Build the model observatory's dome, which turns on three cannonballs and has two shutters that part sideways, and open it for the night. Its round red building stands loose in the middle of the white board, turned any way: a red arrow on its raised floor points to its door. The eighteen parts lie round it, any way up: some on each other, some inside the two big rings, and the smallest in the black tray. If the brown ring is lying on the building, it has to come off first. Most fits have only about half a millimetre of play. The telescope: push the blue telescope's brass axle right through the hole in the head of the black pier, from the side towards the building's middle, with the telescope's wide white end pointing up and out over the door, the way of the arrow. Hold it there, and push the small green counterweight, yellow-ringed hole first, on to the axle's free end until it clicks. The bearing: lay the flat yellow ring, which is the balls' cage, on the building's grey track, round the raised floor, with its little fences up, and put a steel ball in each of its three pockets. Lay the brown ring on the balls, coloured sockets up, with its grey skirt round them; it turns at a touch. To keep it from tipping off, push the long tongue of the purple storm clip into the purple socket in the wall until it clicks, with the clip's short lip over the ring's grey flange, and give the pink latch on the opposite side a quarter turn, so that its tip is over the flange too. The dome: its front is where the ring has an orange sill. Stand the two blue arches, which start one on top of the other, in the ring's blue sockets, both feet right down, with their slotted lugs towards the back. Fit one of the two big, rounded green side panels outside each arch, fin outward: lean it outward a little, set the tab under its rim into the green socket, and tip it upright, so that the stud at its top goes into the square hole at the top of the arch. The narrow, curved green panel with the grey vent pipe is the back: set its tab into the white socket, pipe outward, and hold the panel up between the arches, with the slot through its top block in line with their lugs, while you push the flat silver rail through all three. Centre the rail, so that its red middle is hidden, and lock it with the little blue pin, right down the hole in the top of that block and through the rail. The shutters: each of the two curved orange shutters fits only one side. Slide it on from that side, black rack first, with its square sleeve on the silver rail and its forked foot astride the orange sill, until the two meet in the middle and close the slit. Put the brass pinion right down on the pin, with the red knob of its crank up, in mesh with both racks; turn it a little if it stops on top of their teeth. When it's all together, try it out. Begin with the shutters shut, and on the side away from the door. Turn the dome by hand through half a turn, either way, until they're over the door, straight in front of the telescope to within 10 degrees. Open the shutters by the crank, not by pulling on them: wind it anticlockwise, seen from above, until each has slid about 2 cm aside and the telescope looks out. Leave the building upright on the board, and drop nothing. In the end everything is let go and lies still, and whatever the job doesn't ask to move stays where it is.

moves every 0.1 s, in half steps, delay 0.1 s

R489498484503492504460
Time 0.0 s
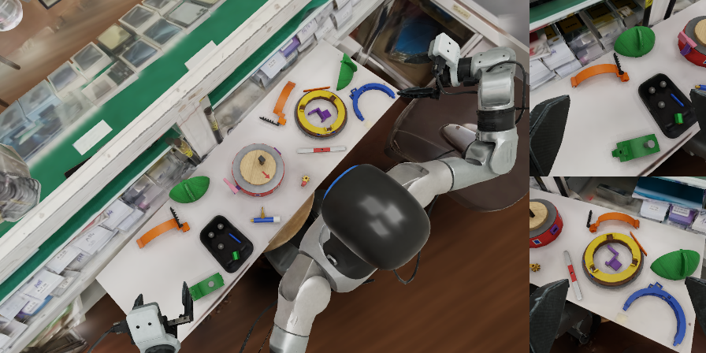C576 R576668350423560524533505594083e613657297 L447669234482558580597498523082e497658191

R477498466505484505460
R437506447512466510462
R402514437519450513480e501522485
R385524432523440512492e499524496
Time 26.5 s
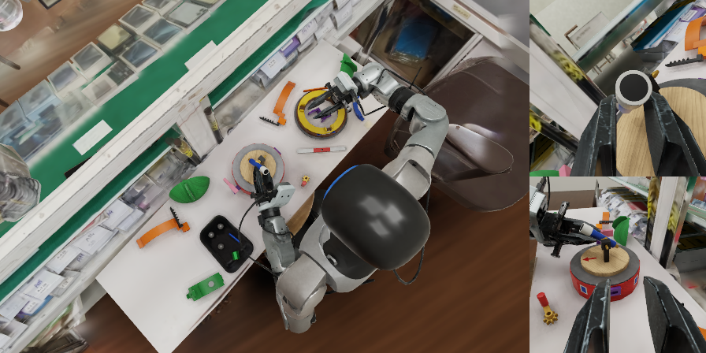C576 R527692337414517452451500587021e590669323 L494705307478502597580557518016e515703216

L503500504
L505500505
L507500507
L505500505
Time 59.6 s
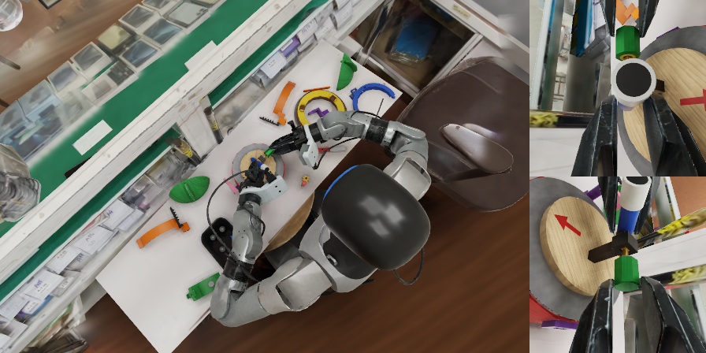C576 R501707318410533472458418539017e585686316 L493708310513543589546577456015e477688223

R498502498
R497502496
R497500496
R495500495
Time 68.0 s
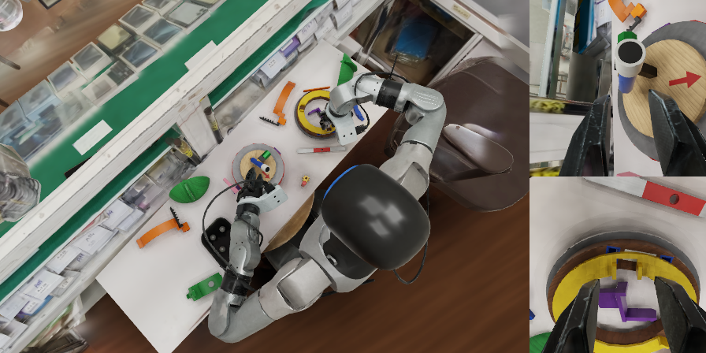C576 R545721341500600502405501468037e585662327 L492704304513543590546577456024e477683216

R501516496
R501516496
R499512496
R499508496
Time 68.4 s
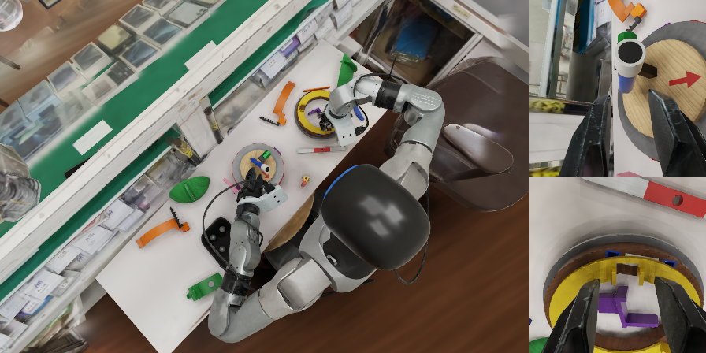C576 R545723341500600501405501467037e585663327 L492704304513543590546577456024e477683216

R499506496
R501504496
R501504496
R501504496
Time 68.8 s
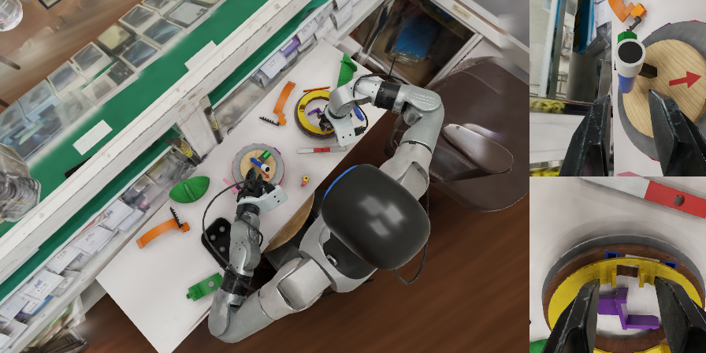C576 R545723341501600501405501468037e584663327 L492704304513543590546577456024e477683216

hold
R500502498500502500462
R500500498500502500462
R500500500500500500477
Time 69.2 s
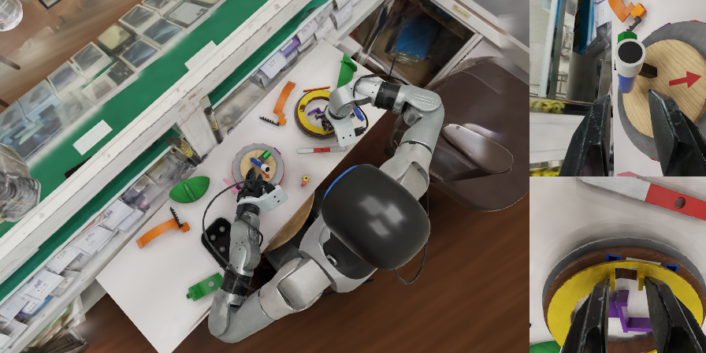C576 R545724341501600501405501468023e585664327 L492704304513543590546577456024e477683216

R498500498500500500478
R500500498500500500478
R500500500500500500478
hold
hold
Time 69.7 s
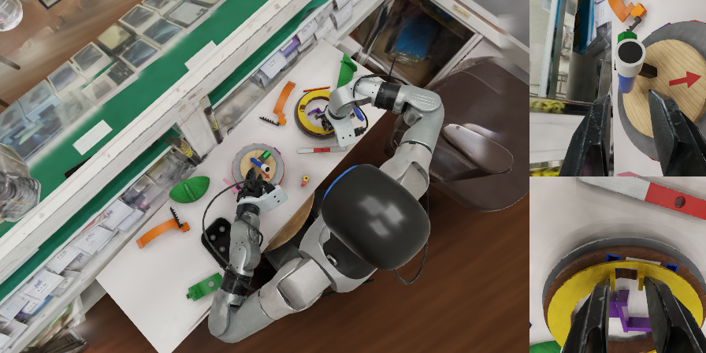C576 R545724341501600501405501468023e585663327 L492704304513543590546577456024e477683216

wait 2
R500484500
R500470500
R498458498
R496454499
R496468499
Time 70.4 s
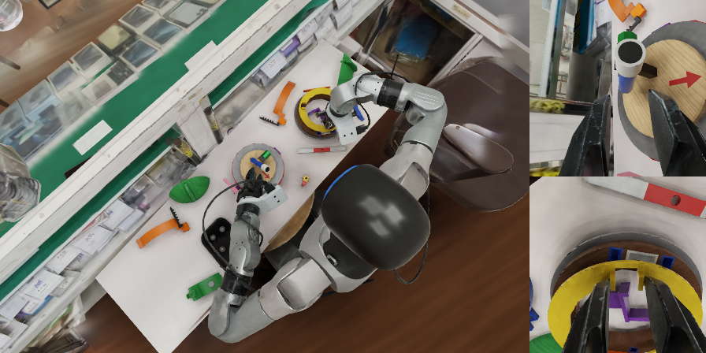C576 R546720341501600501405502469023e585661327 L492704304513543590546577456024e477683216

R496482499
R496492501
R498492502
R498494502
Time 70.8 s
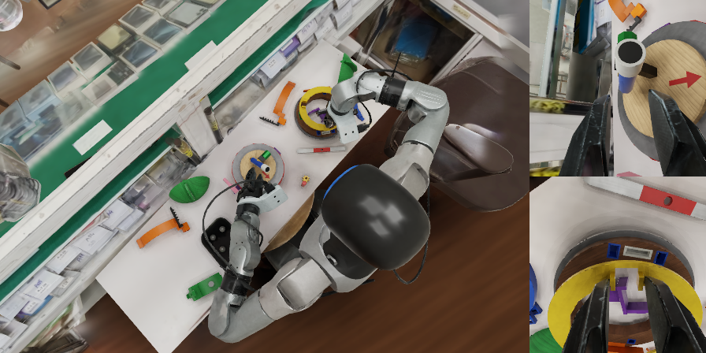C576 R545717340501600500405501469023e585660327 L492704304513543590546577456024e477683216

R498494502
R496496501
hold
hold
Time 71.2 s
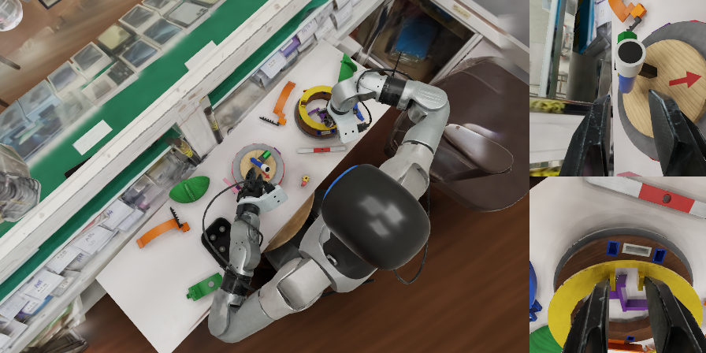C576 R545717341501600501405501469023e586659327 L492704304513543590546577456024e478682216

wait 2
R486480492493506507490 L492492481500500492500
R475460485487512515490 L486482460501500482500
R443440468472524526490 L475470446505498460500
R420432454460532534490 L467460447509496443500
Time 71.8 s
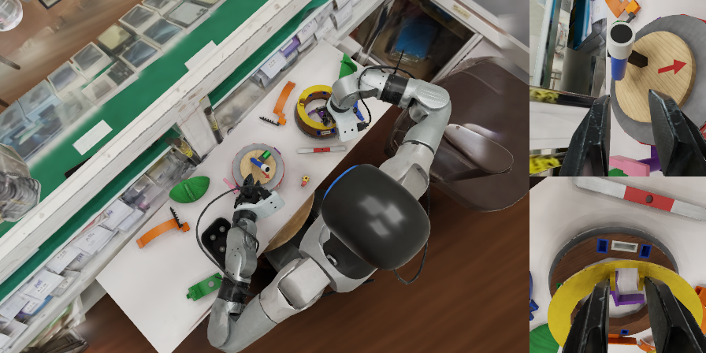C576 R542712339495600496404494473023e585658327 L490705298515544588552573455024e478678211

R403430441450536536490 L458454449512494433500
R400432436447538531490 L450450451513494432500
R398436434449538520490 L442450442512494433500
R400442434451536511490 L433452436508492433500
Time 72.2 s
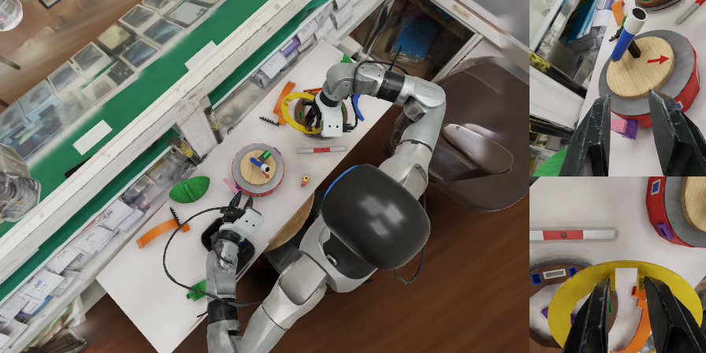C576 R526700330473593474404471498023e581658329 L484701287528535590577547458024e481668203

R401452431459534498490 L431454436505490440500
R405462429465534486490 L429458438504490446500
R408476426481534473490e390478513 L438466445502492457500e507492493
R412488423493534463490e370464501 L444470452501492465500
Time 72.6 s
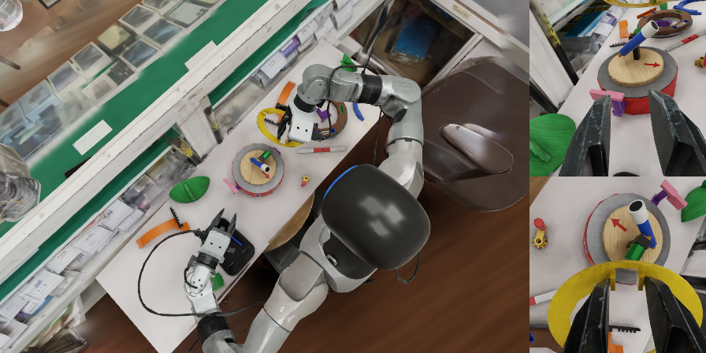C576 R506690317466585459406473522023e568658332 L475696275535523591591516461024e483664201

R421506428513536453490 L457478466499494474500
R428522434528538446490 L465484474498494480500
R446532462540540452490 L477490486498494490500
R460534481545538461490 L484494493499496496500
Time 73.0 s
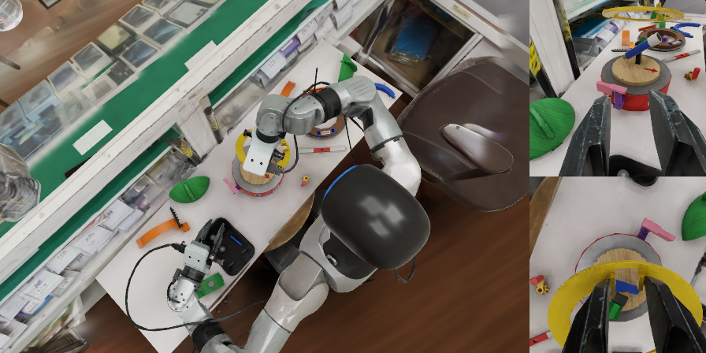C576 R491689300483594470406494534023e542650327 L469693269536518591593501463024e483663200

R473534499541534472490 L489496498
R476528501537528481490 L492498500
R483528507528522488490 L491500498
R485526509521516494490e475492464 L491500498
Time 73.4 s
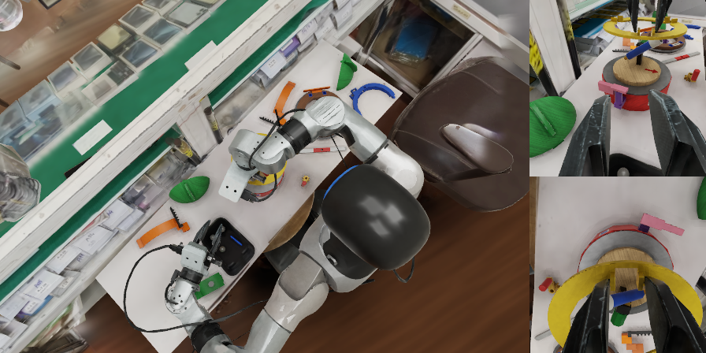C576 R487694296498600493412502548023e527646315 L468692269536518592593500464024e483663200

R490516514514510499490e488492482 L494498499
R494506509506506501490
R497502507
R495500507
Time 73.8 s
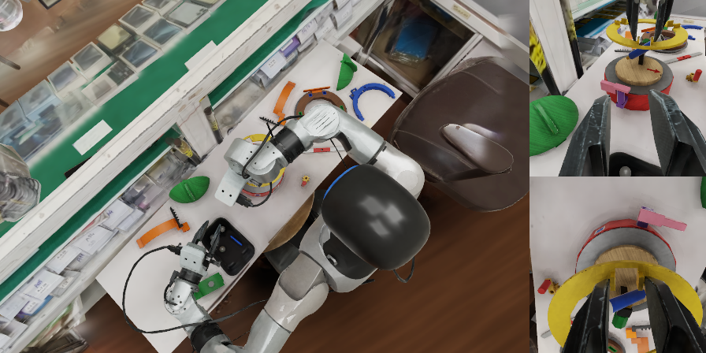C576 R486697296501600499415501552023e524645311 L468692269535518592593500464024e483663200

R495500507
R495500507
R495500505
R495500505
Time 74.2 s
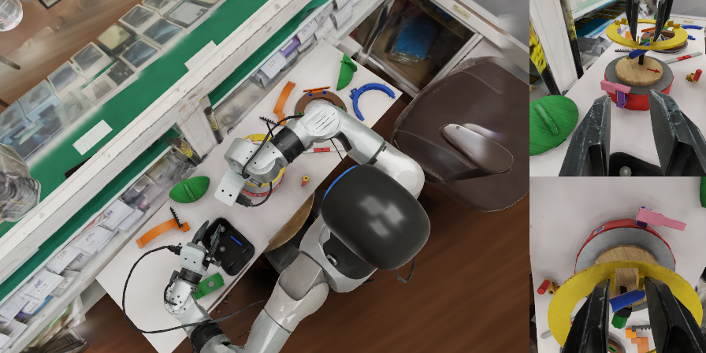C576 R486697297500600499415501552023e524645311 L467692269535518592593500464024e483663200

R496500503
hold
hold
hold
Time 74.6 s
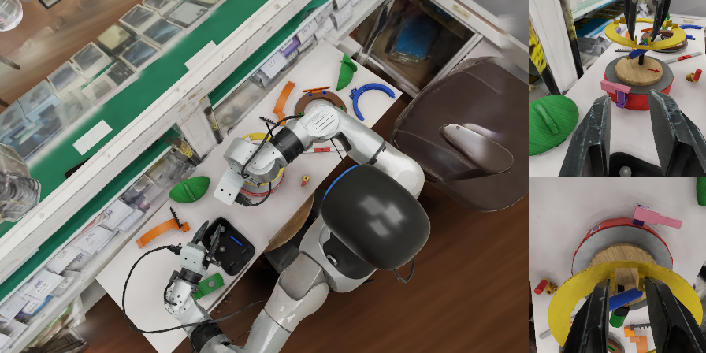C576 R486697297500600500415500553023e524646311 L467692269535518592593500464024e483663200

R500518500502498498490
R498536500
R498548500
R498546502
R498532502502500498490
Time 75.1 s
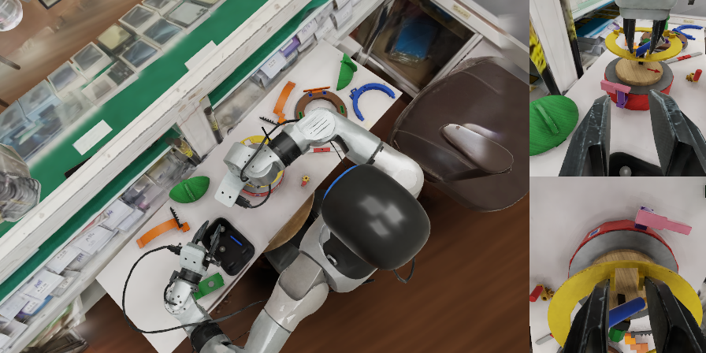C576 R486703297501600501415500552023e524649310 L467692269535518592593500464024e483663200

R498526502498498500490
R501524504494498503490
R503524504493500503490
R500516502493498503490
